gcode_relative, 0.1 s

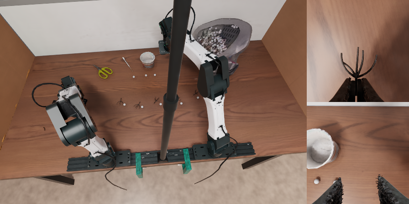R 528 -79 196, 59 3 -80, 6 -100 1, 33. L 247 419 71, 10 36 -93, 96 -29 -1, 1. Camera -199 43 879, 51 -3 -86, -8 -100 -2

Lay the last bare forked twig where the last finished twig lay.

T1 G91 G1 X-1.3 Y12.5 Z-6.8 A0.0 B0.2 C0.8 S32.4
T2 G91 G1 X4.1 Y-5.3 Z0.1 A0.0 B-0.2 C-4.1 S0.0
